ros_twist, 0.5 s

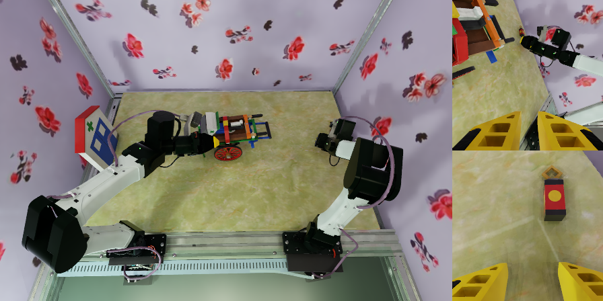R 406 -449 30, 61 -20 -76, -36 -93 -4, 43. L 274 28 244, 27 -90 -35, -37 -43 82, 14. Camera -106 -5 847, 50 -1 -86, -1 -100 0

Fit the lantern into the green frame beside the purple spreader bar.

right_twist: {linear: {x: 0.001, y: 0.000, z: 0.000}, angular: {x: 0.00, y: 0.00, z: 0.00}}
right_gripper: {position: 0.044}
left_twist: {linear: {x: -0.026, y: 0.001, z: 0.007}, angular: {x: -0.43, y: 0.12, z: -0.19}}
left_gripper: {position: 0.013}
